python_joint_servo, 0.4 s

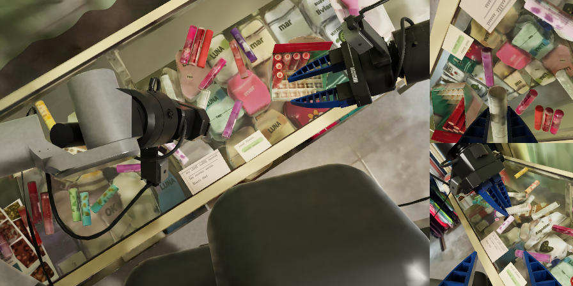R joints -11 -71 3 -107 45 -71 38, 303 -151 200, 3 93 -37, 90 -19 -40, 45. L joints -90 69 -82 -128 -97 -47 37, 319 25 115, 14 -44 -88, 52 79 -32, 15. Camera 106 40 950, 18 -4 -98, -23 -97 0
right.servo_j([-0.192, -1.233, 0.053, -1.876, 0.789, -1.247, 0.655])
right.gripper.move(0.045)
left.servo_j([-1.569, 1.198, -1.437, -2.238, -1.686, -0.825, 0.637])
left.gripper.move(0.015)

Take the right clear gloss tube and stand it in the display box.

right.servo_j([-0.673, -1.049, 0.419, -1.689, 0.813, -1.372, 0.685])
right.gripper.move(0.044)
left.servo_j([-1.283, 1.415, -1.183, -2.173, -1.008, -0.760, 1.765])
left.gripper.move(0.000)
